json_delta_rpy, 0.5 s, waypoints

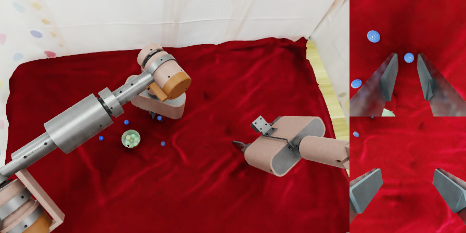R 433 -142 113, 40 30 -87, 61 -79 1, 67. L 531 82 26, 0 -1 -100, -38 -92 1, 24. Camera 258 61 695, 37 -4 -93, -4 -100 2

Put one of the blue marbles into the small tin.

{"right": {"position": {"x": 0.1, "y": -0.2, "z": -0.1}, "rotation": {"roll": 0.3, "pitch": 0.0, "yaw": -0.1}, "grip": 0.87}, "left": {"position": {"x": -0.2, "y": 1.4, "z": -14.1}, "rotation": {"roll": 0.0, "pitch": 0.1, "yaw": 0.0}, "grip": 0.10}}
